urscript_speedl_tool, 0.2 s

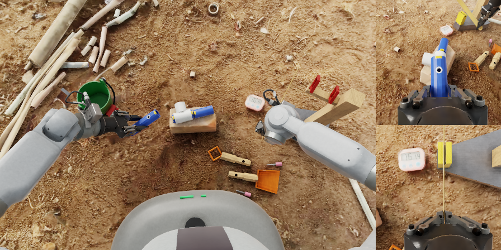R 278 1146 269, 6 99 12, 89 0 -46, 2. L -151 1067 291, 67 70 23, 45 -15 -88, 32. Camera 1255, 0 97 26, 100 0 0

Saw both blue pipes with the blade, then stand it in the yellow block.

speedl(in_tool([-0.001, -0.001, -0.001, 0.00, 0.00, 0.00]), a=5) # right
rq_move(255) # right
speedl(in_tool([0.020, 0.017, -0.011, -0.16, 0.12, -0.24]), a=5) # left
rq_move(255) # left
